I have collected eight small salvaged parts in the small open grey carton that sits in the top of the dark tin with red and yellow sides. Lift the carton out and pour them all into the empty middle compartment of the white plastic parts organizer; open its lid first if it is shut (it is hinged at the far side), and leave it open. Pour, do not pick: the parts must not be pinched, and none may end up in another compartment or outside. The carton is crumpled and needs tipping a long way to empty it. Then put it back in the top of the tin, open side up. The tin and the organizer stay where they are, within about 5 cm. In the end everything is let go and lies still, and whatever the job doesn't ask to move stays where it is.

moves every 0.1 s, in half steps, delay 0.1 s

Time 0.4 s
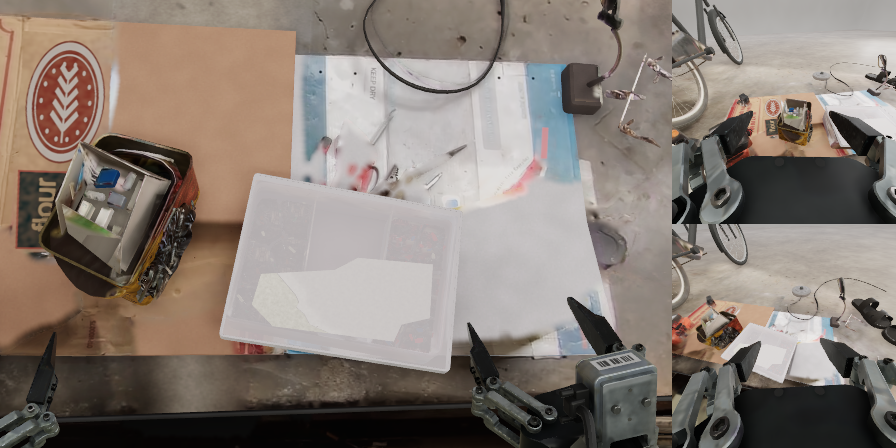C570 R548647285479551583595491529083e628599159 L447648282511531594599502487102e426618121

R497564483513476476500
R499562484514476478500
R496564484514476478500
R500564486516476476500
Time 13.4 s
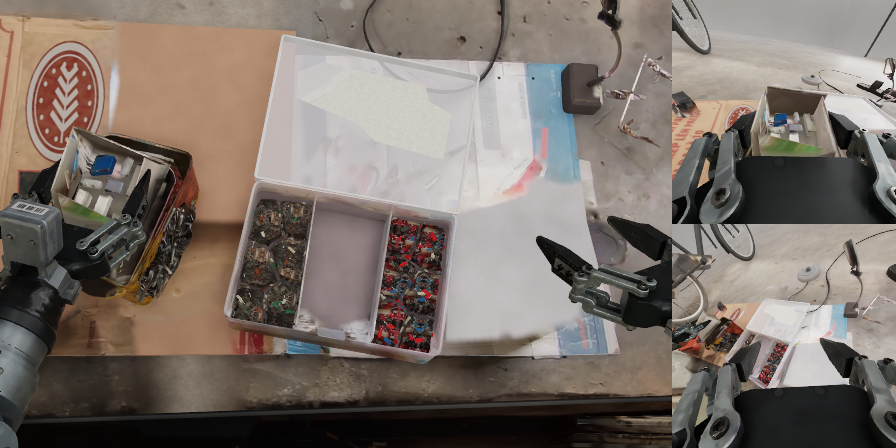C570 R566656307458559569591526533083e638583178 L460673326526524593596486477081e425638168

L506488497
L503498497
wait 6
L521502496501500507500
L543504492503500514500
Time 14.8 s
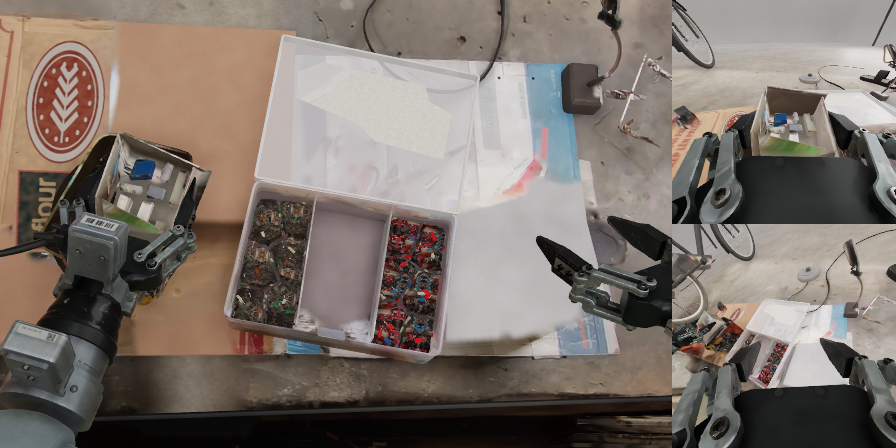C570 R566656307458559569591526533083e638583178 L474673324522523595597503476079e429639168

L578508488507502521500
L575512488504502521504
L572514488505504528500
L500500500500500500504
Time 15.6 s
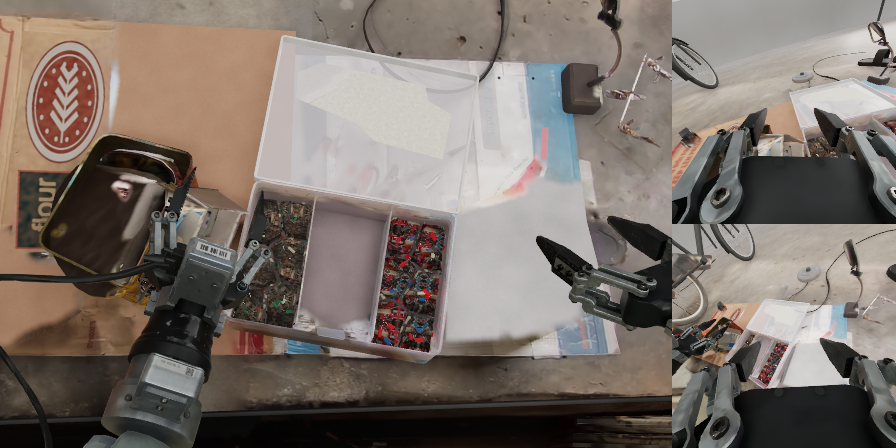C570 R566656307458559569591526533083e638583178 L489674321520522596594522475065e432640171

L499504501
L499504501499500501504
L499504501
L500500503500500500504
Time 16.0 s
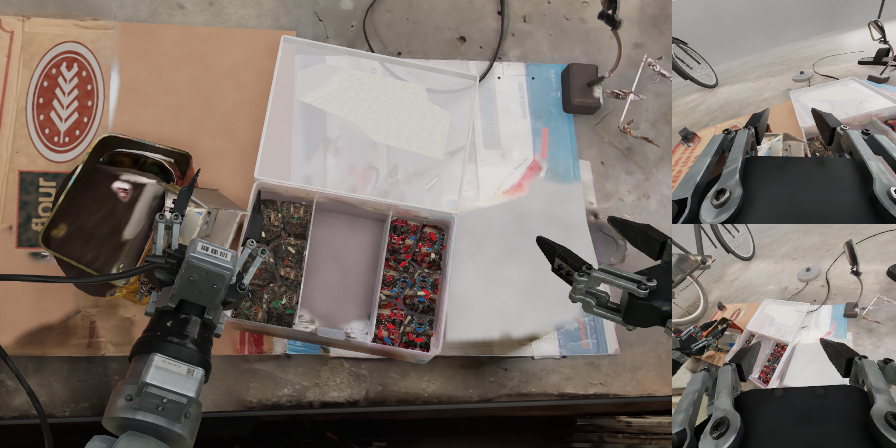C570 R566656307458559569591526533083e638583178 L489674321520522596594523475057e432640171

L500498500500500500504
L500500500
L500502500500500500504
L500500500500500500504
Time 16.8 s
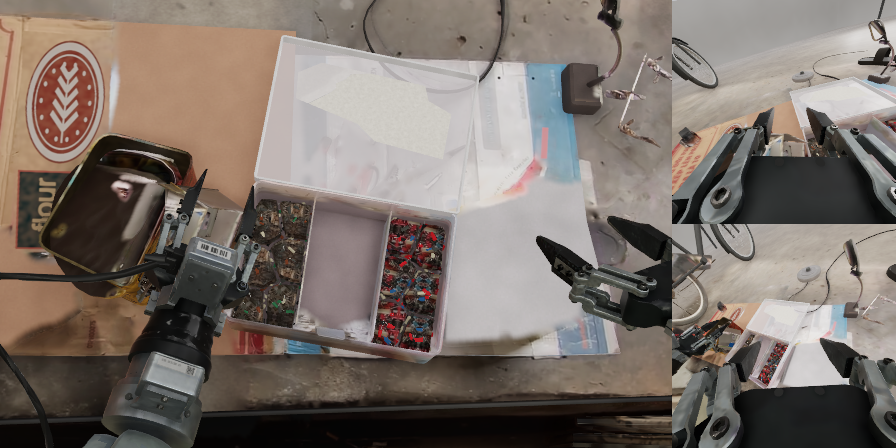C570 R566656307458559569591526533083e638583178 L489674322520522596594523475044e432640171

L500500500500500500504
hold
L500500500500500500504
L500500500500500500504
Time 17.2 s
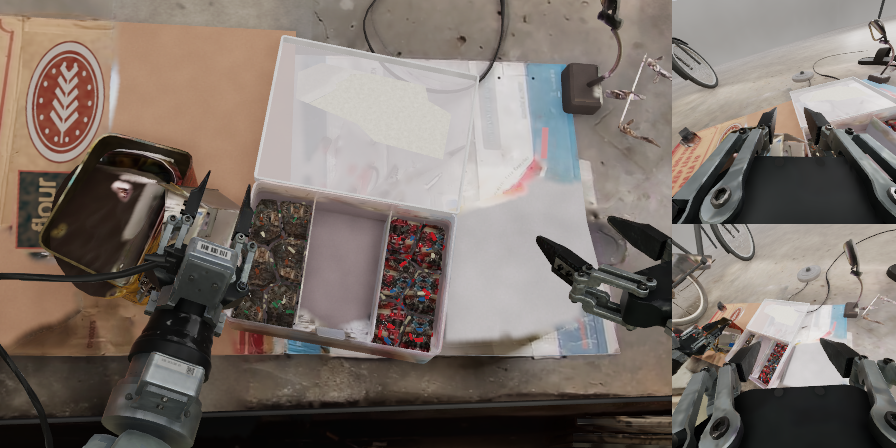C570 R566656307458559569591526533083e638583178 L488674321520522596594523475037e432640171

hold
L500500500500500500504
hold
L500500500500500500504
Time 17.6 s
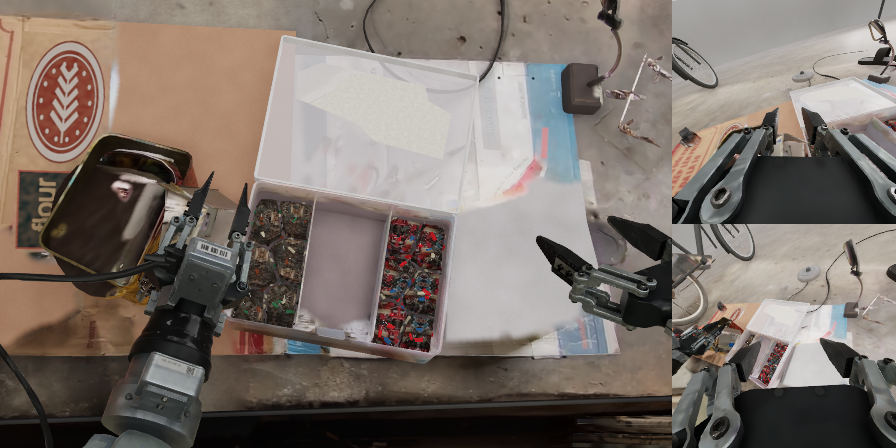C570 R566656307458559569591526533083e638583178 L488674321520522596594523475030e432640171

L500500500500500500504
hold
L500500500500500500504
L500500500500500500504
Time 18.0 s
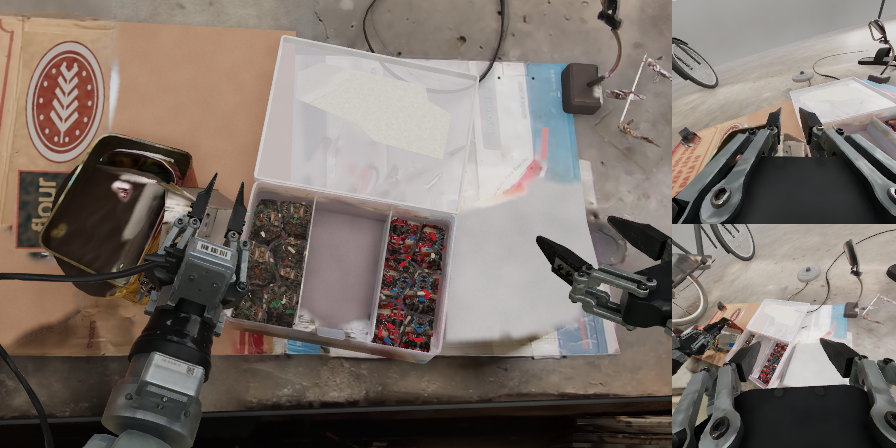C570 R566656307458559569591526533083e638583178 L488674321520522596594523475023e432640171

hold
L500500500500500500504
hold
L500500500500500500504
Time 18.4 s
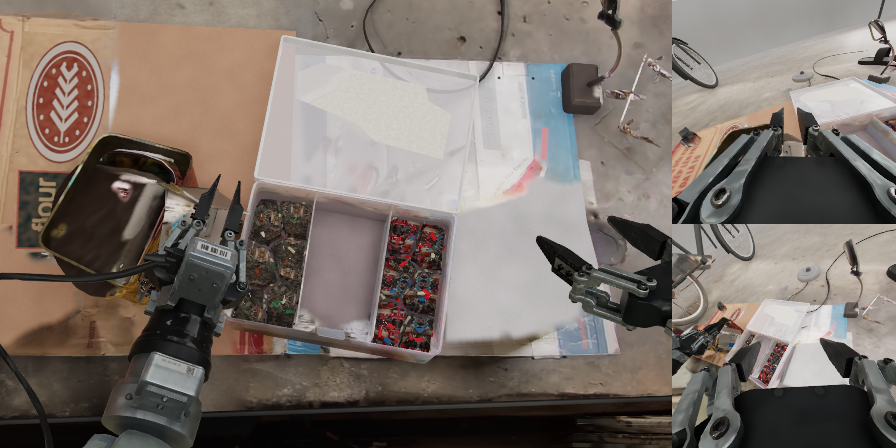C570 R566656307458559569591526533083e638583178 L488674321520522596594523475016e432640171

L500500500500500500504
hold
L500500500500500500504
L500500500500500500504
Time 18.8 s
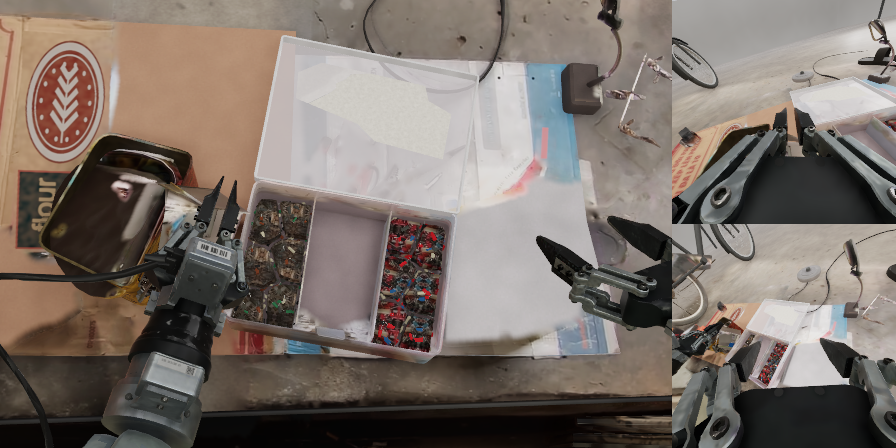C570 R566656307458559569591526533083e638583178 L488674321520522596594523475010e432640171

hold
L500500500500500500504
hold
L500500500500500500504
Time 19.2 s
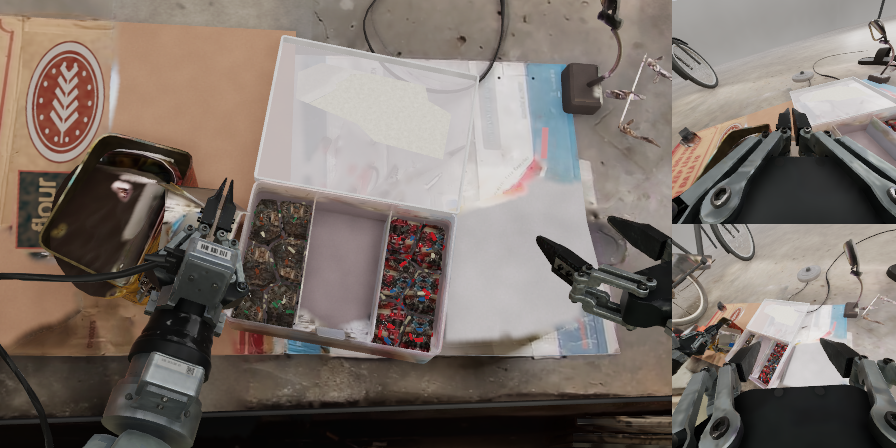C570 R566656307458559569591526533083e638583178 L488674321520522596594523475002e432640171

L500500500500500500504
hold
L500500500500500500504
hold
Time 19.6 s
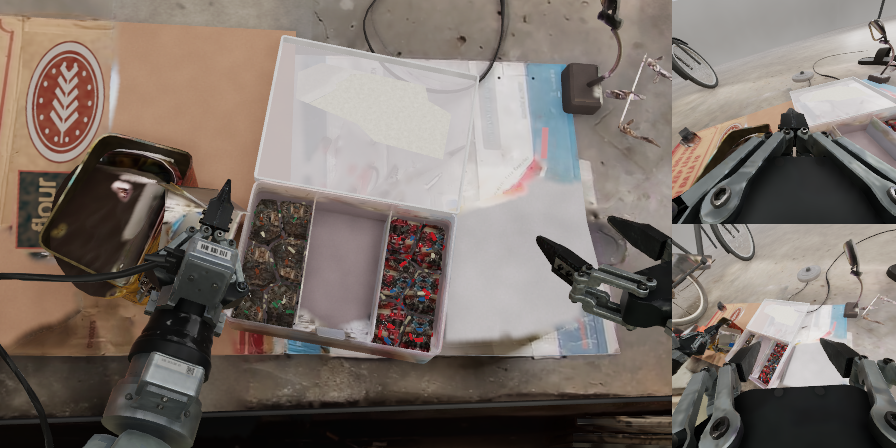C570 R566656307458559569591526533083e638583178 L488674322520522596594523475000e431640170

L497500483497498503540
L493498465494496506540
L489498443494494508540
L487498432494494511540e467486457
L492502443494496508540e465486470
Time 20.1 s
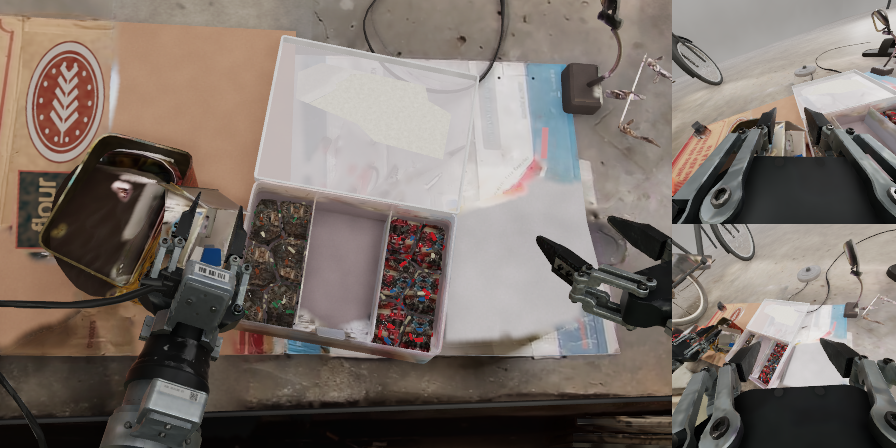C570 R566656307458559569591526533083e638583178 L486675312514527595594528479051e430639164

L496500450494498508540
L495502455493496507535
L495504458494496506522
L496502467497498506510
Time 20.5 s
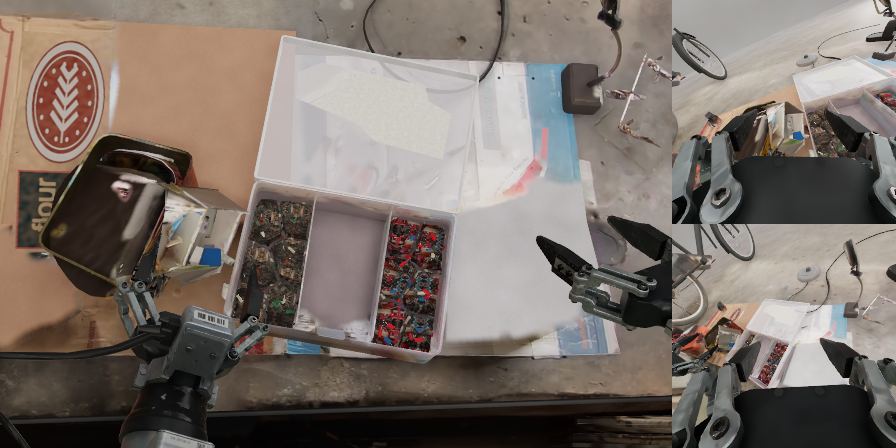C570 R566656307458559569591526533083e638583178 L484675303510532594593532480099e426637159

L496504473e482492490
L497504477497498503500e482492496
L497502480
L502500482497500503500
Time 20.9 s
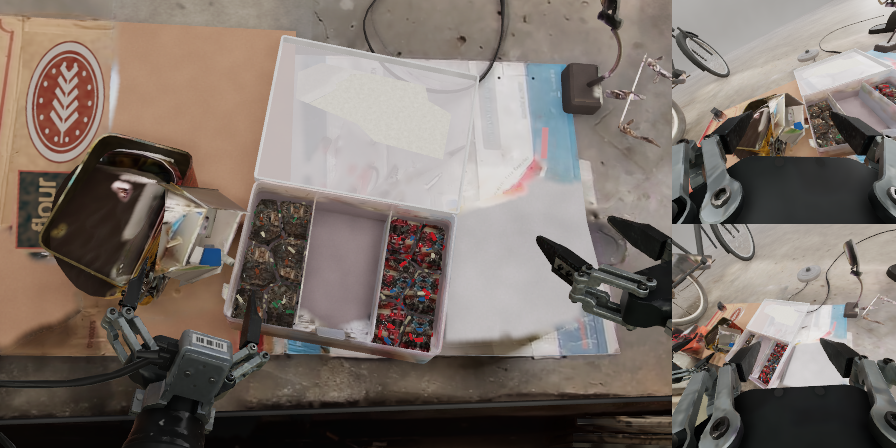C570 R566656307458559569591526533083e638583178 L484676299508533594592533480101e424635156

L496504482
L497502483500498503500
L497502486
L502502490
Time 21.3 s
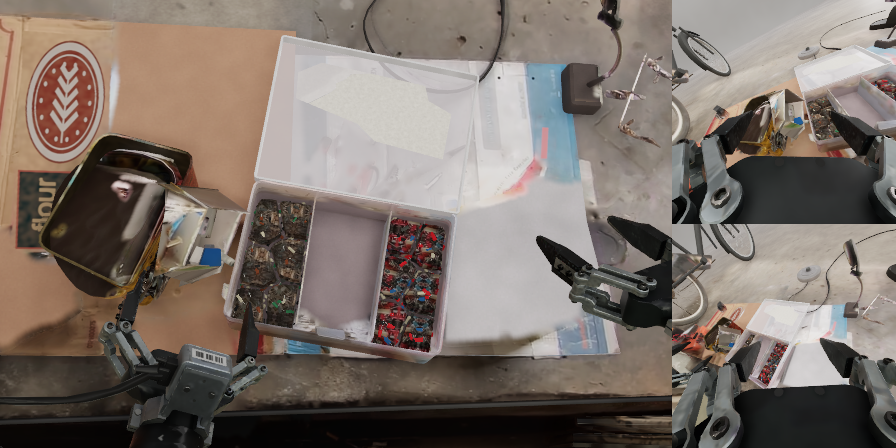C570 R566656307458559569591526533083e638583178 L483676296506534594592535481101e423635155

L501500496
hold
hold
L501502501501496507494
L501504504503492514494
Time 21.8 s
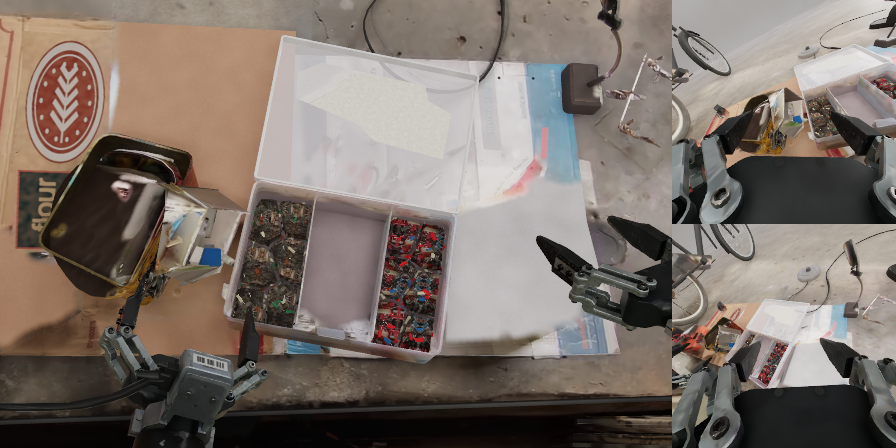C570 R566656307458559569591526533083e638583178 L482676296504533594591537482100e425635155

L507510507507488521488
L504514510510484527488
L508522509510482530488
L507520510508482531488e545518546
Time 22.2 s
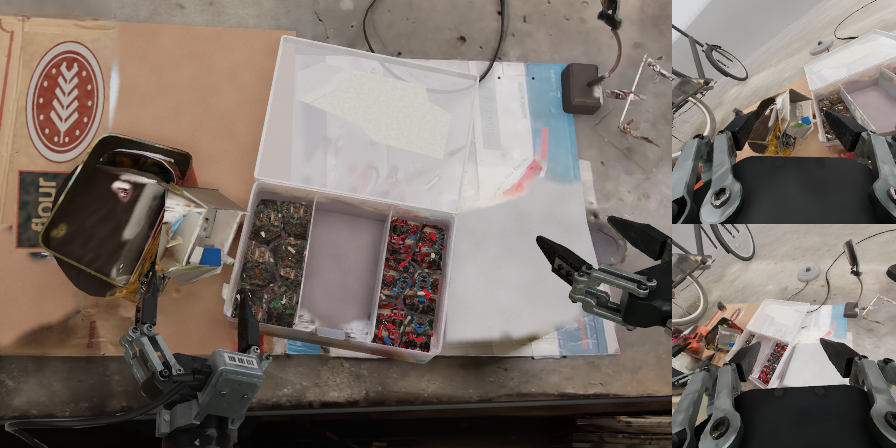C570 R566656307458559569591526533083e638583178 L483677298488526596584554496085e433638159

L507522510508484531488e540516553
L508518514510484533488
L507522516508482531488
L504522516508482531488
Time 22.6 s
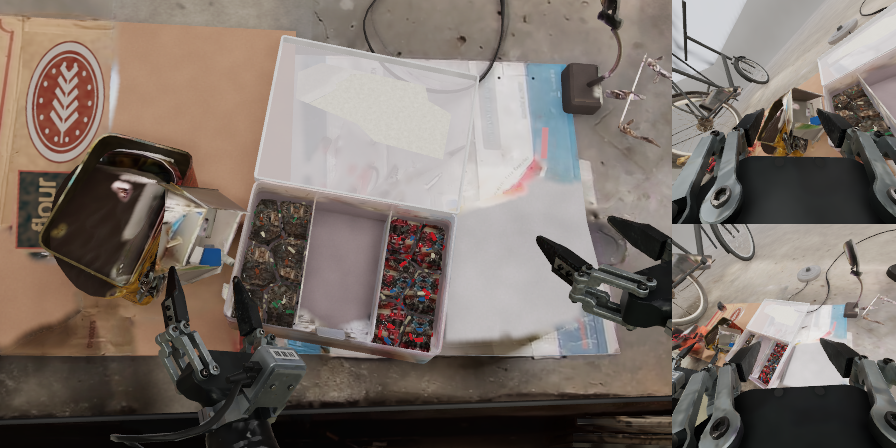C570 R566656307458559569591526533083e638583178 L484679300471514595570571511070e443641168

L493522527507488524488e526506564
L484526535501492516488e502502568
L486510528501498510488
L490506521501500504488
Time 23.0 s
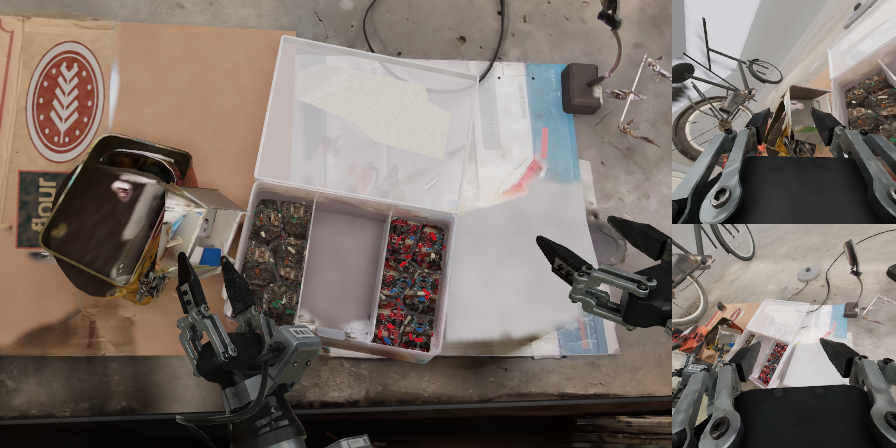C570 R566656307458559569591526533083e638583178 L482682306464507593560578518054e449642177

L487508521500500500488
L484506524500500500488e480498534
L486504520499500501488e477498534
L491500517500502503488
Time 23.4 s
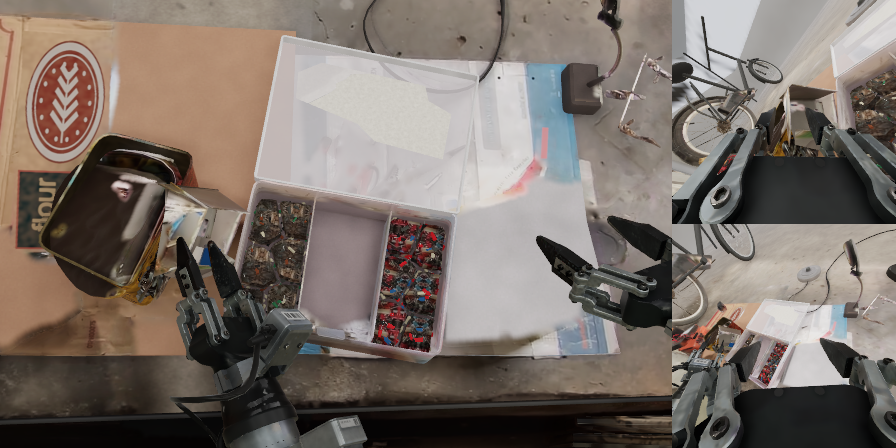C570 R566656307458559569591526533083e638583178 L479683309464507593560578517038e447642181

L491502514500500500491
L489506514500500500495
L491504511e487498521
L491504511e484496524
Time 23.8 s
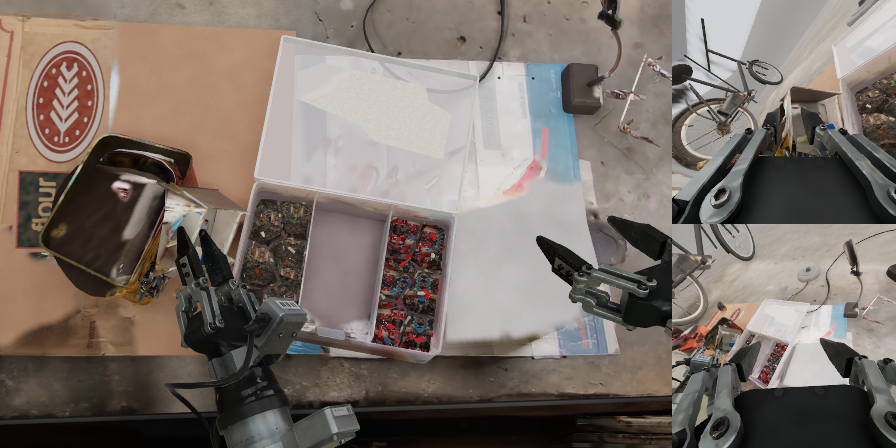C570 R566656307458559569591526533083e638583178 L478683312464507593560578517029e445642185

L494500514
L493500510
L494502503
L497504500
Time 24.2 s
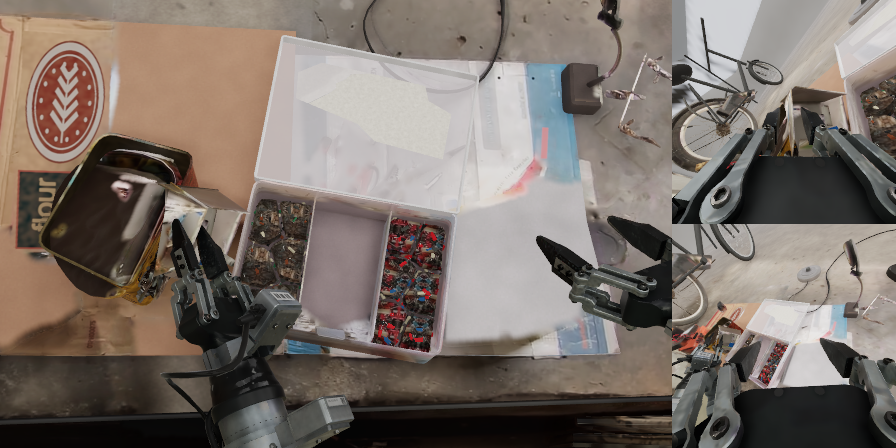C570 R566656307458559569591526533083e638583178 L477683313464507593560578518029e444641187

hold
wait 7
L500500503500500500495
L501500501500500500495
L500498500500500500494
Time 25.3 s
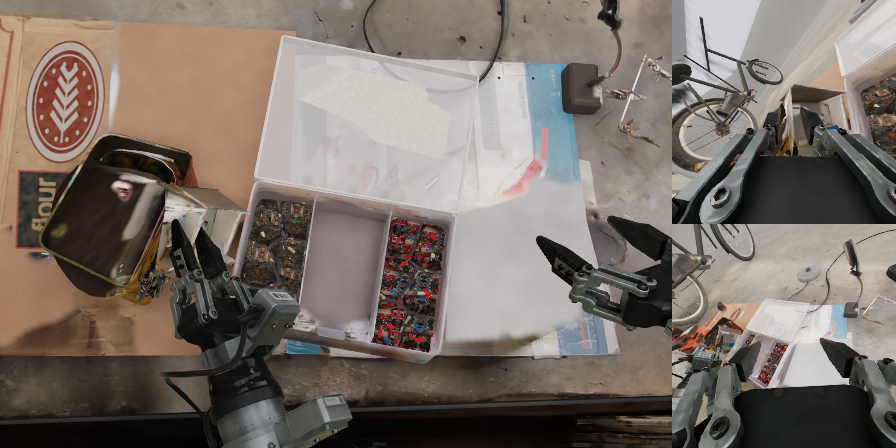C570 R566656307458559569591526533083e638583178 L477683313464507593560578517026e443641187

L500498500500500500494
L500500500500500500494
L500500500500500500494
L500500500500500500494
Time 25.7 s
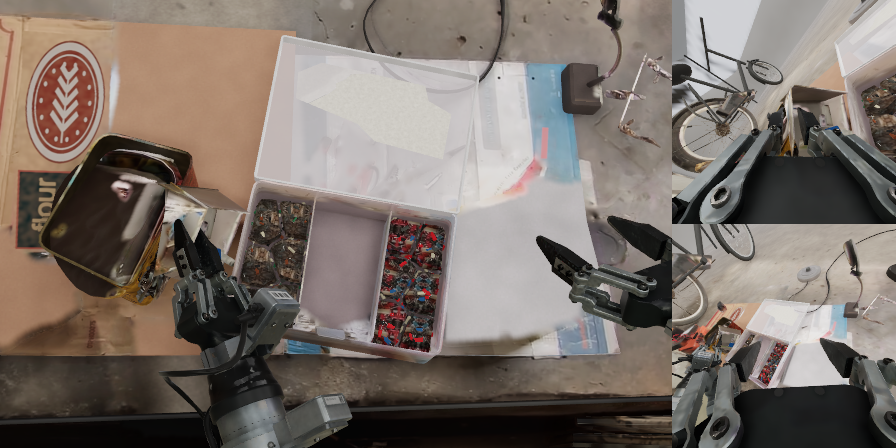C570 R566656307458559569591526533083e638583178 L477683313464507593560578517018e443641187

L500500500500500500494
L500500500500500500494
L500500500500500500495
L500500500500500500495
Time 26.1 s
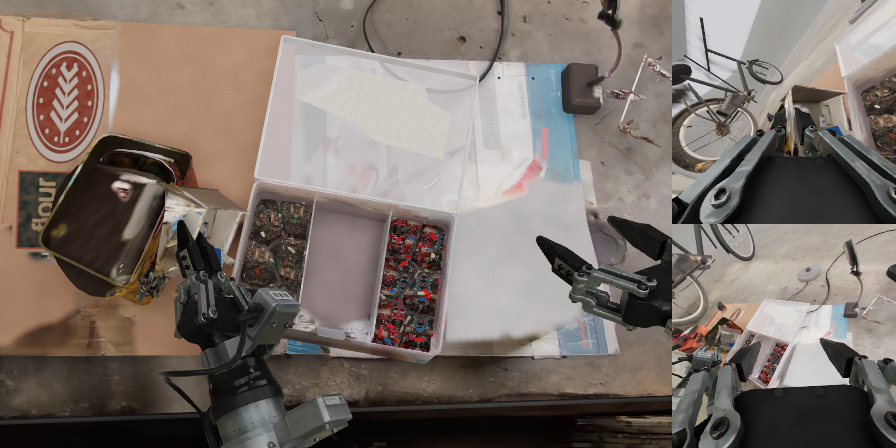C570 R566656307458559569591526533083e638583178 L477683313464507593560578517011e443641187

L500500500500500500495
L500500500500500500495
L500500500500500500495
hold
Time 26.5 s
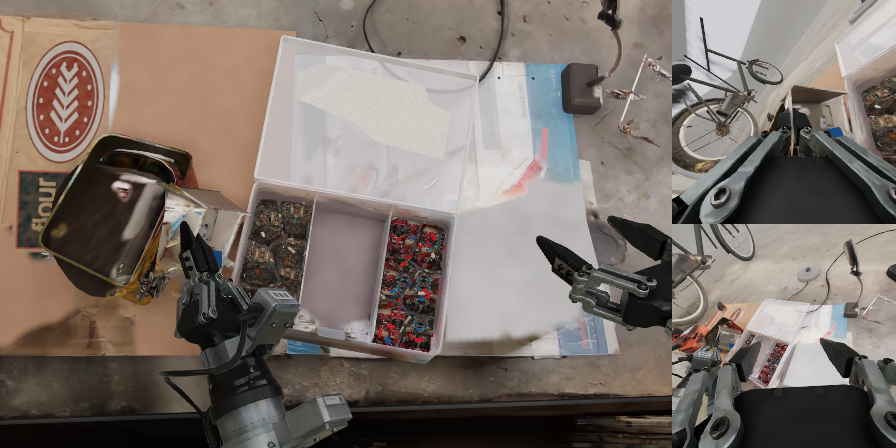C570 R566656307458559569591526533083e638583178 L477683314464507593560578518003e443641187

hold
hold
hold
L501500499500500500507
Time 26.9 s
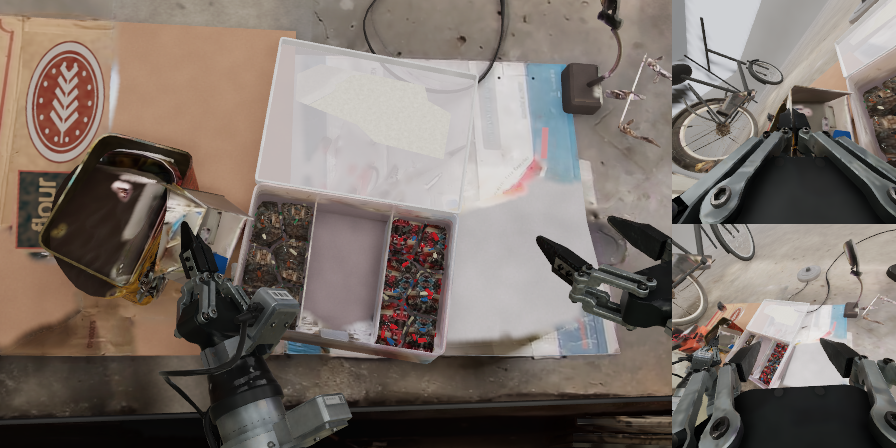C570 R566656307458559569591526533083e638583178 L477683314464507593560578518003e443641187

hold
hold
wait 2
L501494499500500500490
L501486496
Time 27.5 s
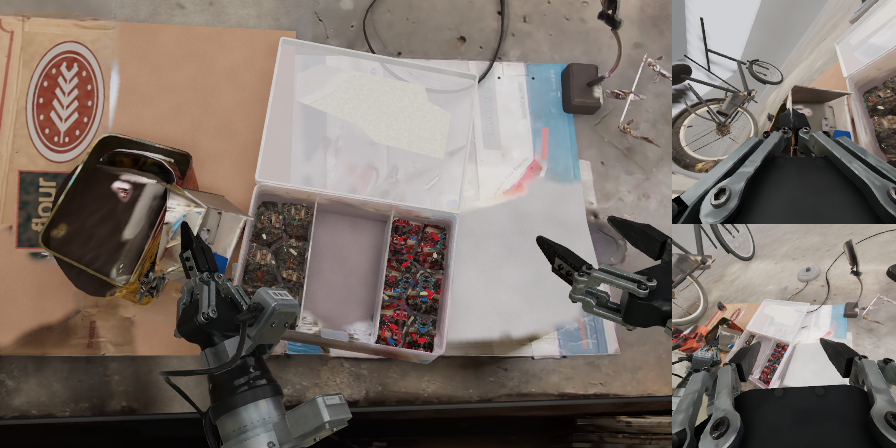C570 R566656307458559569591526533083e638583178 L477683313464507593560578518002e443641187

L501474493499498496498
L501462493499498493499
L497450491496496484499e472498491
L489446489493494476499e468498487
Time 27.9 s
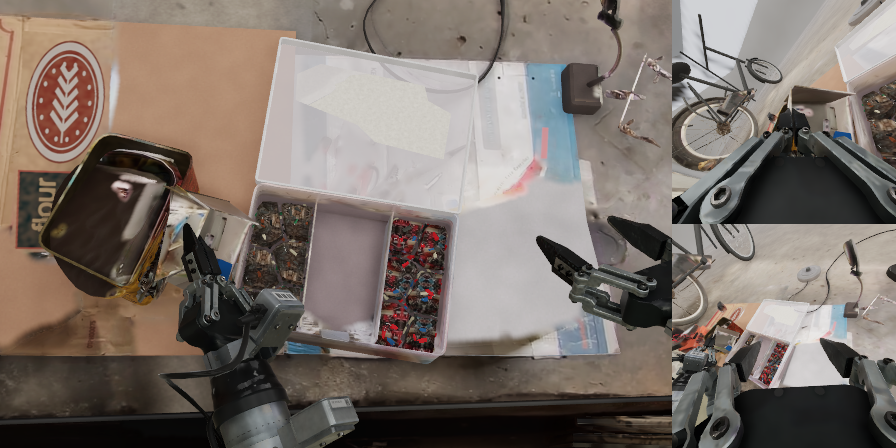C570 R566656307458559569591526533083e638583178 L477679311463513592564576515002e441641184

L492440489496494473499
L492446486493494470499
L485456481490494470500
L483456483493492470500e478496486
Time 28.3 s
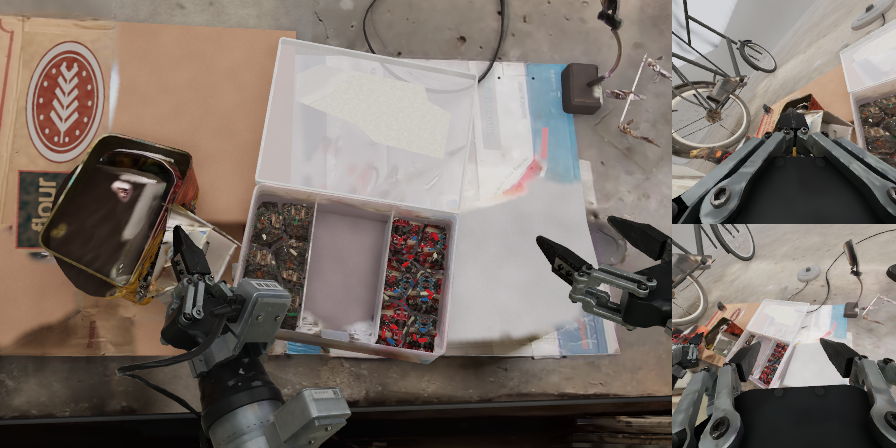C570 R566656307458559569591526533083e638583178 L476670307463526589577563513000e437641180

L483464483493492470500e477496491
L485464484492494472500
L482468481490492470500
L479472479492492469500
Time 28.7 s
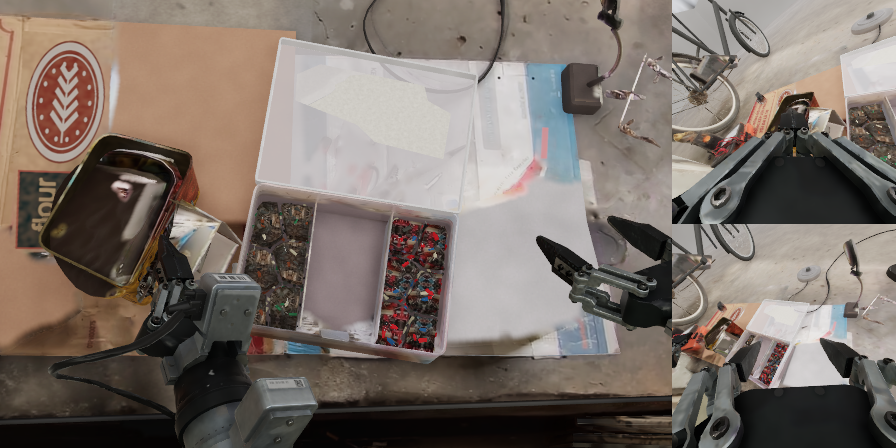C570 R566656307458559569591526533083e638583178 L473665303466540585587547513000e434640177

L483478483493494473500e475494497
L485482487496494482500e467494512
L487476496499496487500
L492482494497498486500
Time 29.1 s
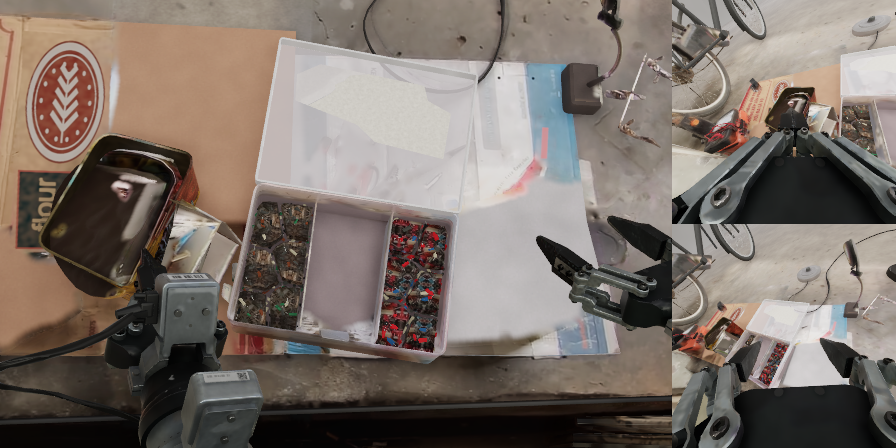C570 R566656307458559569591526533083e638583178 L472663300470550581593533514000e431640175

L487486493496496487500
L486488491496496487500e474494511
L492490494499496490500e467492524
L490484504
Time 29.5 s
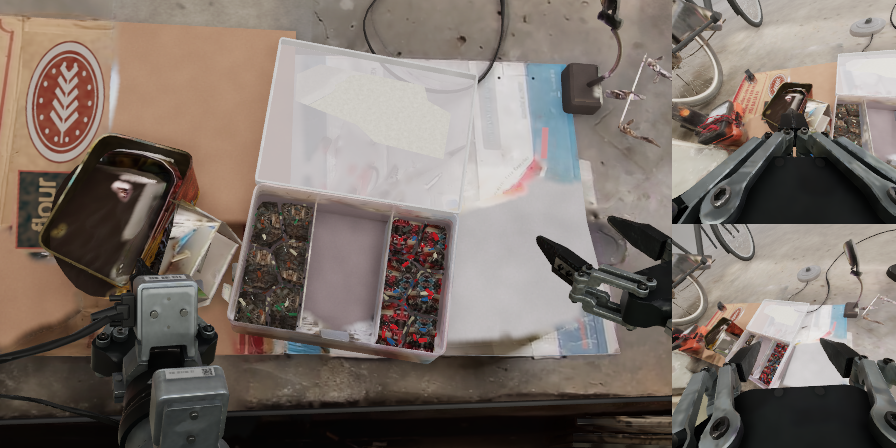C570 R566656307458559569591526533083e638583178 L469662298473555579595526515000e429639175

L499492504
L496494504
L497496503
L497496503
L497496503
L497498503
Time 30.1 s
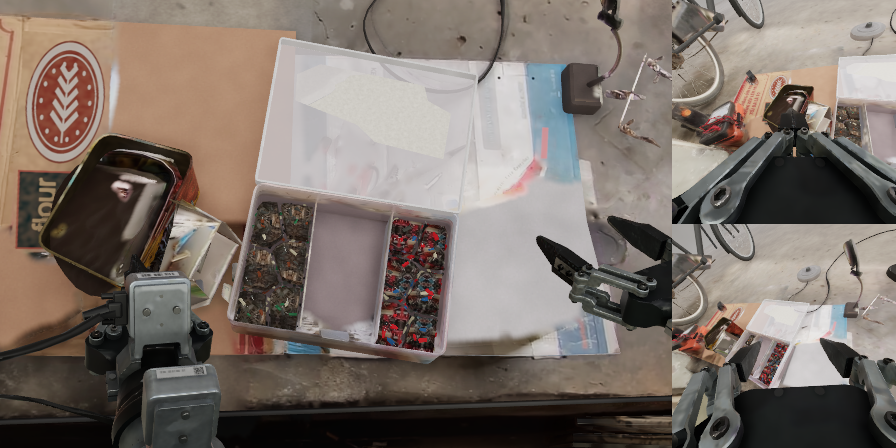C570 R566656307458559569591526533083e638583178 L470661298473554579595525516000e427639177

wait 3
L497500500e500500500
L491504503501500504500e501500499
L484508507504498510500e501500496
L479514510507498516500e501500493
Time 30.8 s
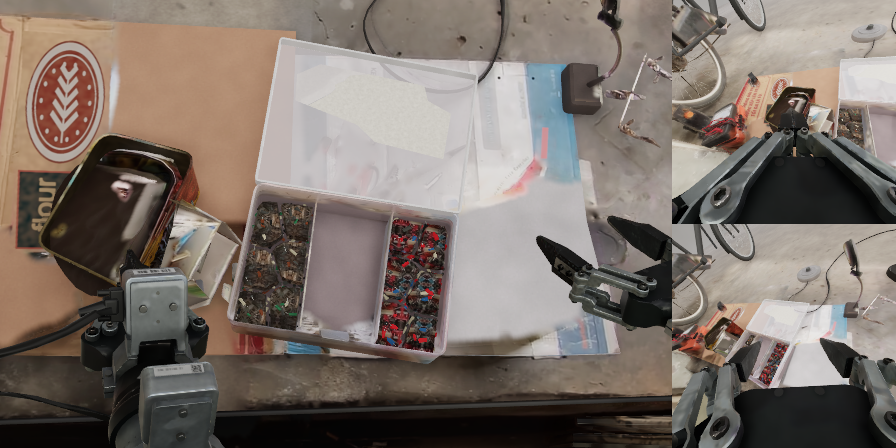C570 R566656307458559569591526533083e638583178 L467660299470552580594528517000e427639176

L477520511508500520500e502500490
L477524511510502524500e502500487
L479524510511504528500e502500484
L483526508511506531500e502500484
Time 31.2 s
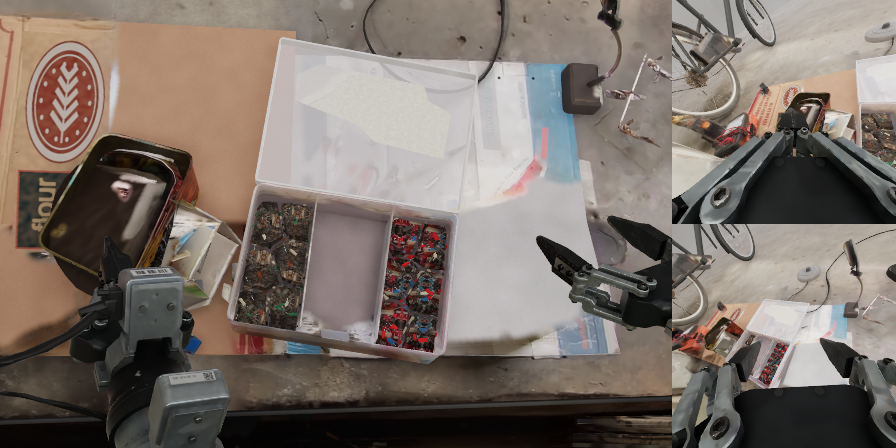C570 R566656307458559569591526533083e638583178 L462662303463538585589542520000e427639174

L489528506511510534500e500500483
L499530504511514537500e500500483
L508534500509516538500e500500483
L520538497508520540500e500500483
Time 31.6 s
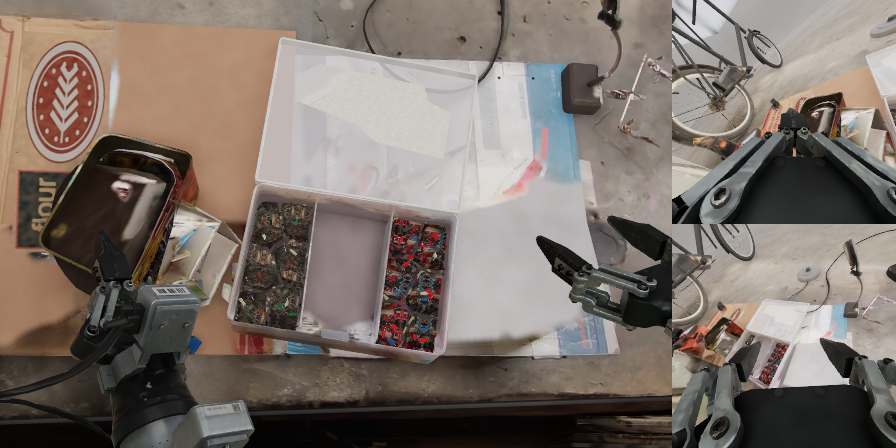C570 R566656307458559569591526533083e638583178 L461664305463519591577561518000e427639171

L531544492507524541500e502498482
L540550486505526540500e502498482
L545556481502528537500e500498483
L550558477500528537500e500498483
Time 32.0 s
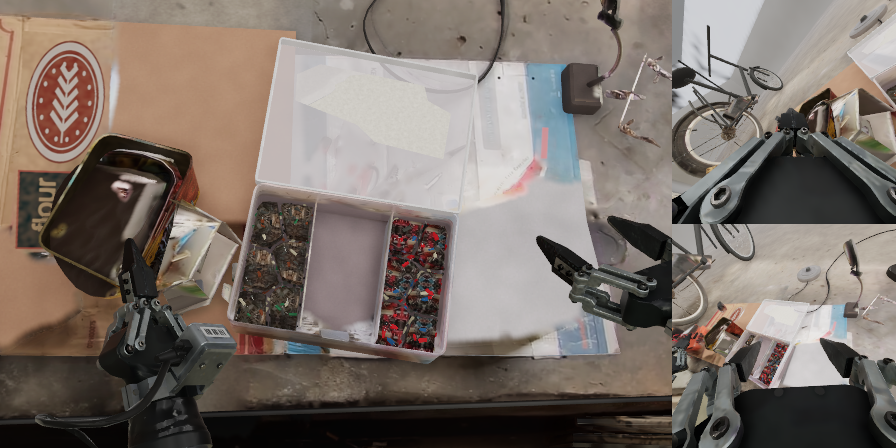C570 R566656307458559569591526533083e638583178 L469671304478504597559580510000e427638168

L551562472500528534500e500498486
L550562471498526530500e502498487
L543560469495522527500e500498489
L537552472496518521500e500498492
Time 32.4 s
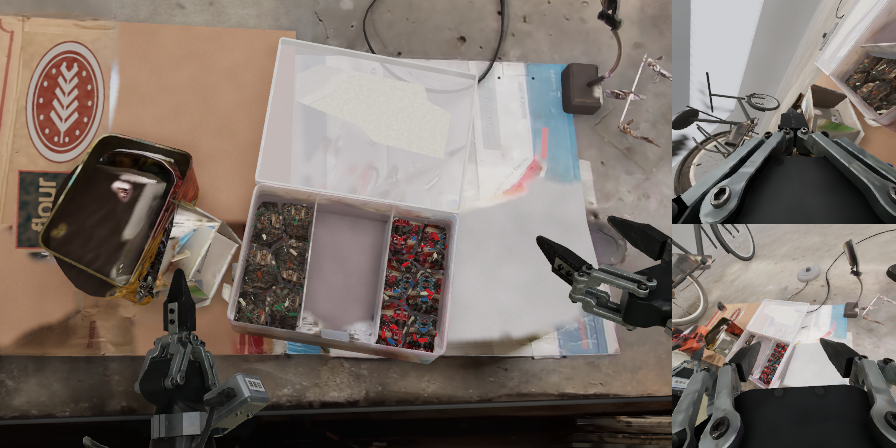C570 R566656307458559569591526533083e638583178 L479681299495501600541591501000e426638166

L530540476497516514500e500500492
L517528483497510508500e500500494
L503514492e500500497
L500506497
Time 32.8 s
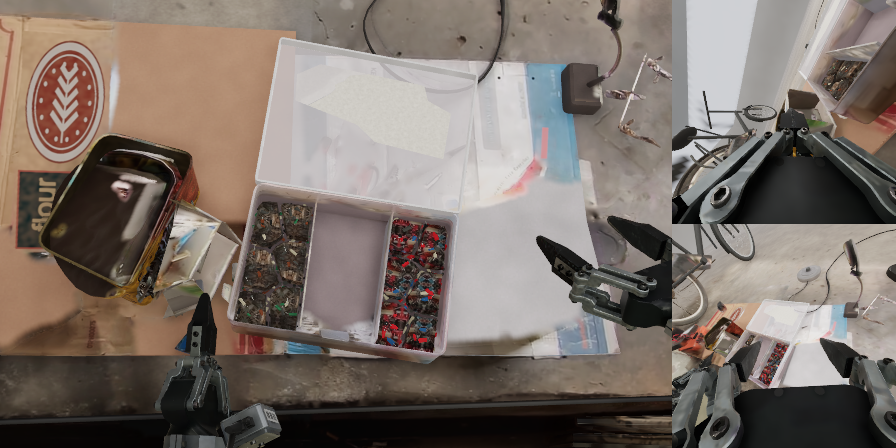C570 R566656307458559569591526533083e638583178 L483686296503502600535594497000e426638165

L500504497
L500504497
L500504497
L501504496
L501504499
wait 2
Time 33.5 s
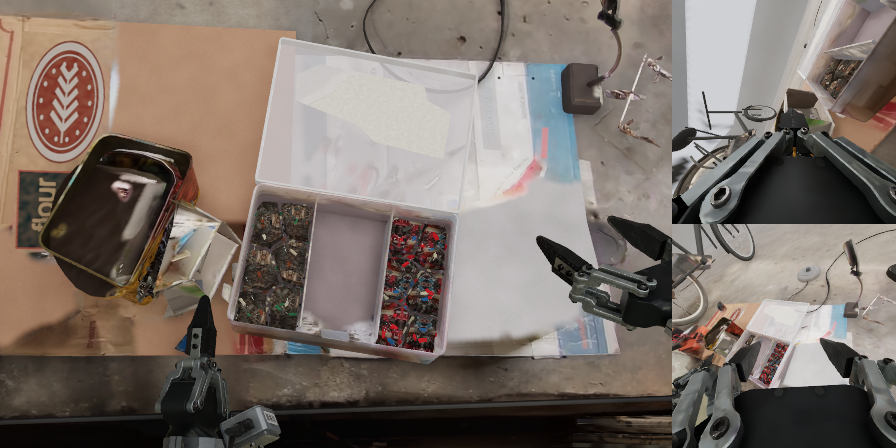C570 R566656307458559569591526533083e638583178 L483686296503503600535594497000e427638165

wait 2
L500498508501496499523
L500496517501492499523
L500494531503488497519
L497494540503486497506
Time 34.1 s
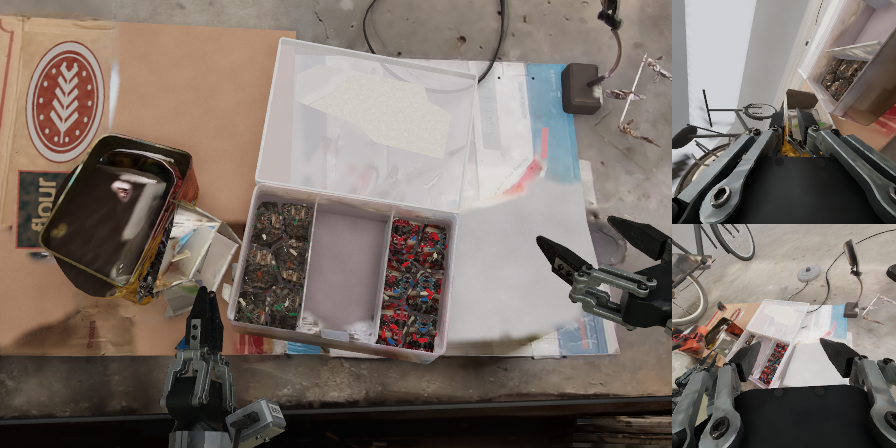C570 R566656307458559569591526533083e638583178 L483686298498502600536593499022e430639166

L494496540501490499500
L491498537503494500500
L488502534e500502537
L493502530e494500534
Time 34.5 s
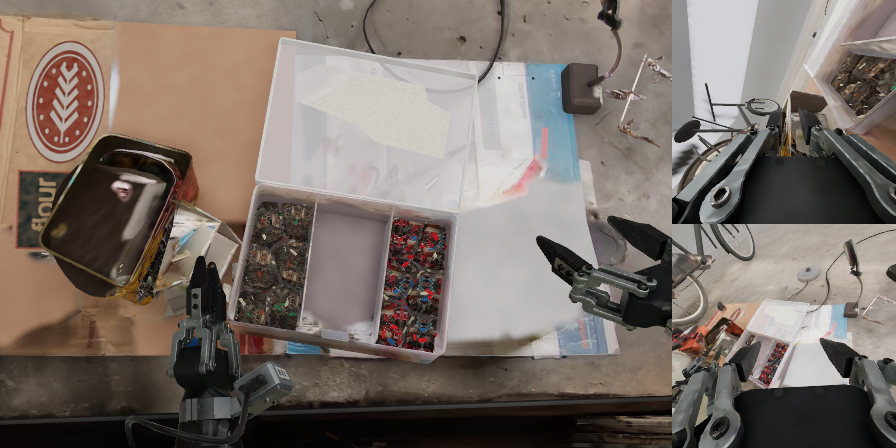C570 R566656307458559569591526533083e638583178 L482686306493501600537593502023e435640171

L496498518
L497500514
L497502514
L496502516
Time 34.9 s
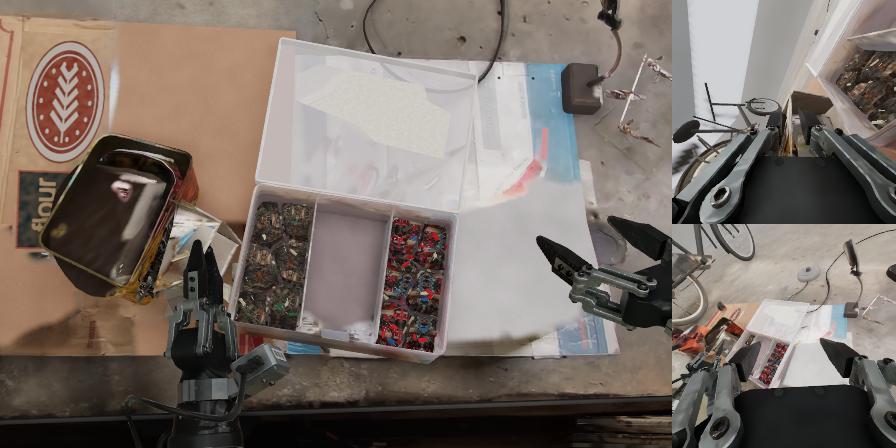C570 R566656307458559569591526533083e638583178 L482686309493500600536593502023e434641175

L496500516
L496500516e491498523
L496500516e490498527
L498498510
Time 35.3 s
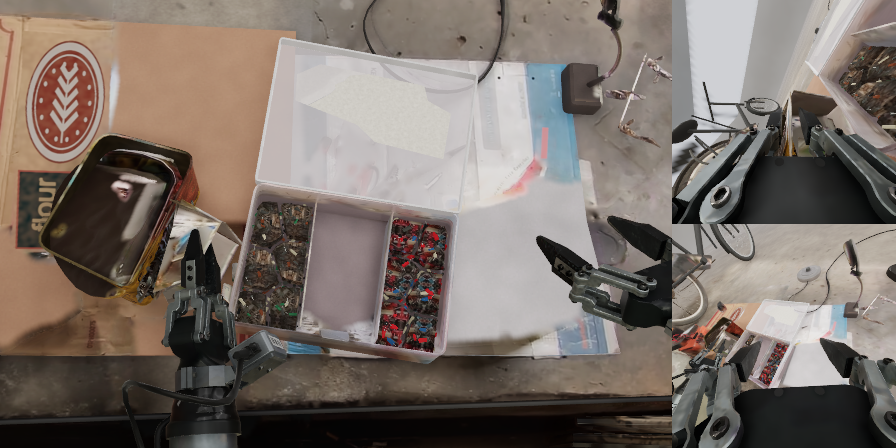C570 R566656307458559569591526533083e638583178 L481686312493500600537593502023e434640178

L499500504
hold
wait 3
L499500501500498500495
L500500500500498500495
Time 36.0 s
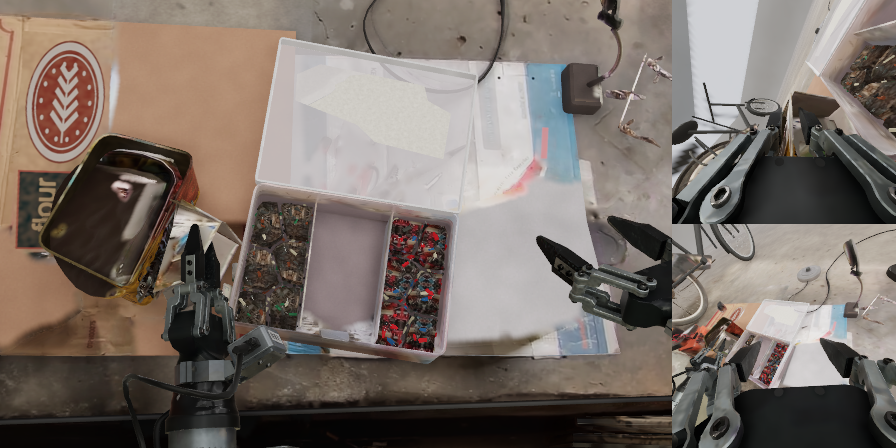C570 R566656307458559569591526533083e638583178 L481686313493500600536593502022e433640179

L500498500499500499490
L500498500500500500490
L500500500500500500491
L501502499500500500494
